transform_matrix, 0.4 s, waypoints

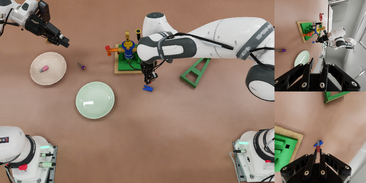R 326 -28 67, -41 7 -91, -82 -46 34, 15. L 445 334 249, -43 -85 -31, -7 -32 95, 39. Camera -66 13 1039, 33 1 -94, -2 -100 -2
right matrix: 0.393 -0.823 -0.410 0.326 -0.887 -0.457 0.069 -0.028 -0.244 0.337 -0.909 0.067; gripper: 0.015
left matrix: 0.899 -0.067 -0.433 0.445 -0.431 -0.315 -0.845 0.334 -0.080 0.947 -0.312 0.249; gripper: 0.039

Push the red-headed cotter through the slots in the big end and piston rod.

right matrix: 0.537 -0.819 -0.201 0.340 -0.727 -0.571 0.383 -0.008 -0.428 -0.060 -0.902 0.105; gripper: 0.000
left matrix: 0.791 -0.435 -0.430 0.453 -0.607 -0.468 -0.642 0.302 0.078 0.769 -0.634 0.251
